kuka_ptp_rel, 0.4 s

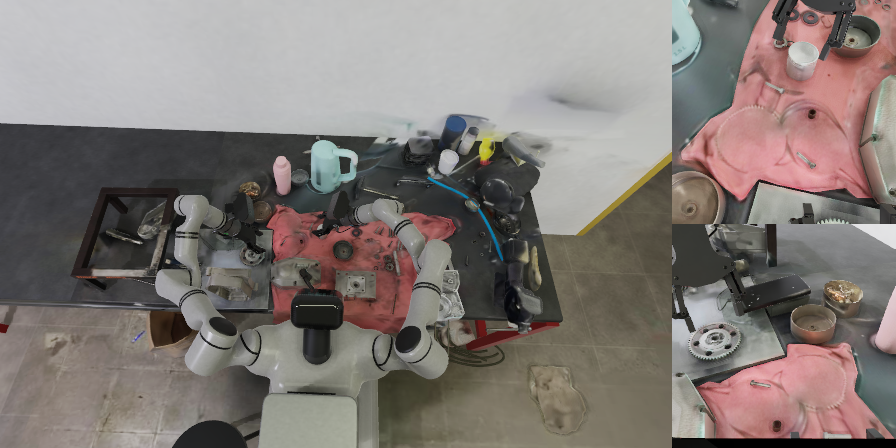R joints 68 91 -127 -45 -67 -53 118, 481 30 84, 19 68 -71, 97 -26 2, 61. L joints -43 -85 75 66 112 106 -116, 396 229 98, 10 -44 -89, -97 -26 2, 61. Camera -149 -36 1264, 47 0 -88, 3 -100 2

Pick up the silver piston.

R: PTP_REL {A1 -1.19, A2 0.02, A3 0.94, A4 2.27, A5 0.74, A6 -1.71, A7 -3.25}
R: GRIP(61.6)
L: PTP_REL {A1 -14.16, A2 -0.55, A3 2.32, A4 -23.40, A5 -1.43, A6 -3.41, A7 17.30}
L: GRIP(62.0)
